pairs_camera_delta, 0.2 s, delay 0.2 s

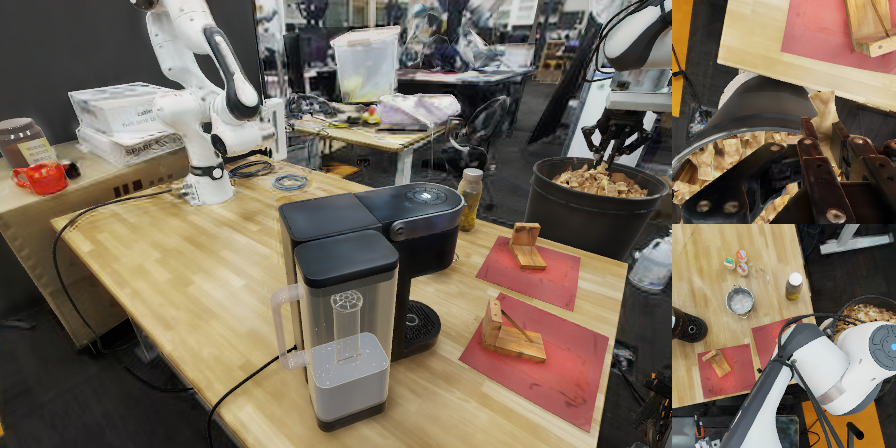R 642 -143 800, 3 85 52, -91 -19 36, 16. Camera 542, -2 -87 -50

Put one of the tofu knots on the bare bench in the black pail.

position x=+50 y=+12 z=+112 rotation rx=-1.7 ry=-0.6 rz=+0.0 grip=-16
